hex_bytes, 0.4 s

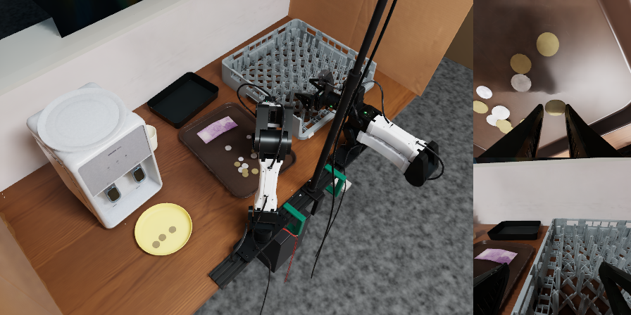R 259 946 1023, -78 8 63, 63 2 78, 93. L 115 1093 831, 2 100 6, 100 -2 2, 23. Camera 1134, 1 80 60, 100 -1 0

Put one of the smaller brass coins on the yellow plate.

8008008008008008000008077FD7F980B805803CD0
